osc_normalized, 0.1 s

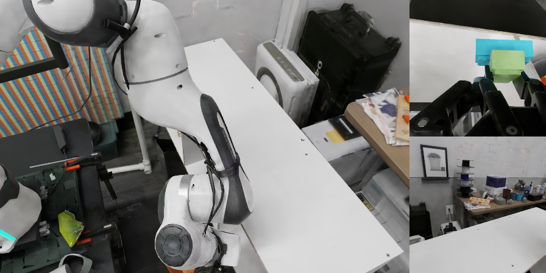R 474 -168 146, 37 23 -90, -29 95 12, 31. Camera 339 -445 974, 20 61 -77, 95 -31 0

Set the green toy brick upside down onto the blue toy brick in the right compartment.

[0.063, -0.003, -0.059, 0.012, -0.081, -0.016, 1.00]
